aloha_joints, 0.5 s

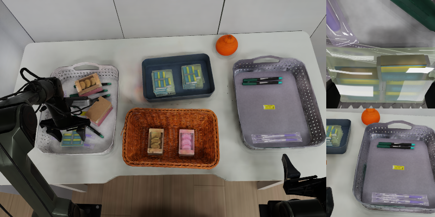R joints 5 0 -29 -2 62 0, 113 -302 281, 88 2 -48, 4 -100 3, 100. L joints 11 119 -67 5 64 7, 268 363 28, -40 0 -91, -1 -100 0, 76. Camera -2 1 864, 40 4 -92, -3 -100 -6
[0.192, 2.077, -1.178, 0.085, 1.114, 0.129, 0.76, 0.082, -0.003, -0.507, -0.041, 1.074, -0.008, 1.00]

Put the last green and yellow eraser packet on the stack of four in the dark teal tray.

[0.191, 1.944, -1.137, 0.082, 1.139, 0.140, 0.65, 0.082, -0.003, -0.507, -0.041, 1.074, -0.008, 1.00]
